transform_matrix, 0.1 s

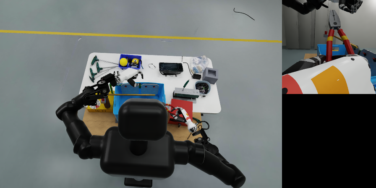R 291 -190 267, 19 97 14, 98 -20 9, 11, tips -40 132 182, -44 168 202, -47 126 145, -65 132 133, -87 137 128. L 431 10 404, -8 -81 -59, 88 -33 34, 30, tips 36 105 197, 39 170 208, 41 119 149, 61 124 139, 84 127 136. Camera -169 -10 1284, 50 2 -87, 6 -100 2
right matrix: -0.116 0.975 0.189 0.291 -0.121 -0.203 0.972 -0.190 0.986 0.090 0.141 0.267; gripper: 0.011; thumb: -0.040 0.132 0.182; index: -0.044 0.168 0.202; middle: -0.047 0.126 0.145; ring: -0.065 0.132 0.133; little: -0.087 0.137 0.128
left matrix: 0.472 0.878 -0.078 0.431 0.487 -0.334 -0.807 0.010 -0.734 0.343 -0.586 0.404; gripper: 0.030; thumb: 0.036 0.105 0.197; index: 0.039 0.170 0.208; middle: 0.041 0.119 0.149; ring: 0.061 0.124 0.139; little: 0.084 0.127 0.136

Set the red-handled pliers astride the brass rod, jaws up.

right matrix: -0.136 0.976 0.169 0.324 -0.213 -0.195 0.958 -0.178 0.968 0.094 0.234 0.283; gripper: 0.000; thumb: -0.040 0.132 0.183
left matrix: 0.437 0.897 -0.073 0.434 0.421 -0.275 -0.864 -0.017 -0.795 0.347 -0.498 0.408; gripper: 0.038; index: 0.039 0.171 0.208
